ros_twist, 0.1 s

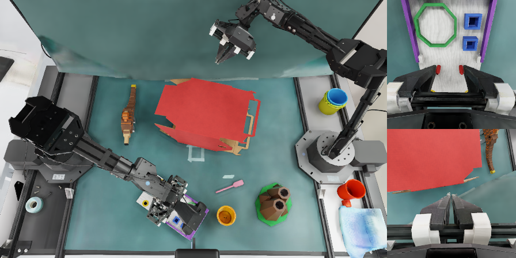R 264 -79 232, -26 48 -84, 33 86 39, 0. L -172 86 35, 0 0 -100, -83 56 0, 47. Camera -304 -1 906, 42 1 -91, 0 -100 -1

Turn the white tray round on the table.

right_twist: {linear: {x: 0.000, y: 0.000, z: 0.000}, angular: {x: 0.00, y: 0.00, z: 0.00}}
right_gripper: {position: 0.000}
left_twist: {linear: {x: -0.006, y: -0.002, z: 0.057}, angular: {x: -0.01, y: 0.02, z: -0.01}}
left_gripper: {position: 0.002}
